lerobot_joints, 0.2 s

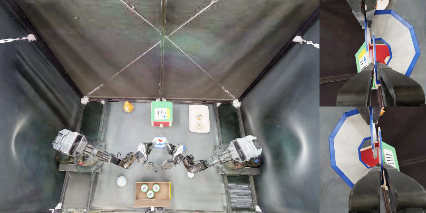R joints 18 7 39 80 -61 -111, 61 -34 176, 69 67 -25, 44 -13 89, 1. L joints -15 3 43 -82 -52 128, 60 40 177, 60 -72 -34, -37 13 -92, 1. Camera -212 17 1258, 43 -1 -90, 1 -100 1
{"right_j1.pos": 18.0, "right_j2.pos": 7.2, "right_j3.pos": 39.5, "right_j4.pos": 80.0, "right_j5.pos": -61.1, "right_j6.pos": -110.8, "right_grip.pos": 2, "left_j1.pos": -15.1, "left_j2.pos": 2.8, "left_j3.pos": 42.6, "left_j4.pos": -81.7, "left_j5.pos": -52.1, "left_j6.pos": 127.5, "left_grip.pos": 2}

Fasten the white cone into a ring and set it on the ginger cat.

{"right_j1.pos": 17.6, "right_j2.pos": 5.7, "right_j3.pos": 39.0, "right_j4.pos": 82.4, "right_j5.pos": -59.1, "right_j6.pos": -117.6, "right_grip.pos": 0, "left_j1.pos": -15.8, "left_j2.pos": 4.1, "left_j3.pos": 43.4, "left_j4.pos": -79.8, "left_j5.pos": -54.7, "left_j6.pos": 120.7, "left_grip.pos": 0}
